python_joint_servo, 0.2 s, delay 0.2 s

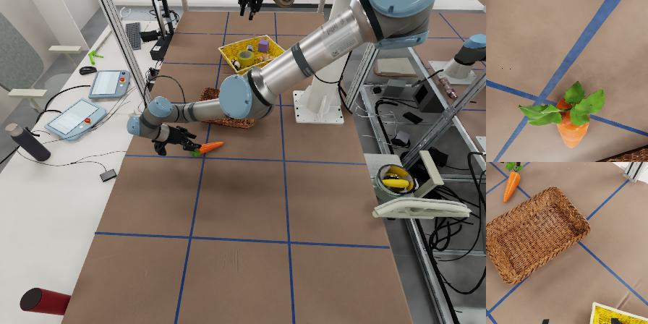R joints 46 -58 137 -113 114 20, 410 -195 409, 24 24 -94, 70 -71 0, 62. L joints -62 -153 -22 -58 -162 -11, 631 358 86, -64 -34 -70, 48 -88 -1, 67. Camera 374 1117 1003, 3 -58 -82, -100 -4 -1
right.servo_j([0.805, -1.005, 2.397, -1.973, 1.997, 0.341])
right.gripper.move(0.062)
left.servo_j([-1.078, -2.662, -0.385, -1.015, -2.828, -0.190])
left.gripper.move(0.067)

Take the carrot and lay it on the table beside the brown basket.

right.gripper.move(0.061)
left.servo_j([-1.088, -2.679, -0.373, -0.990, -2.820, -0.164])
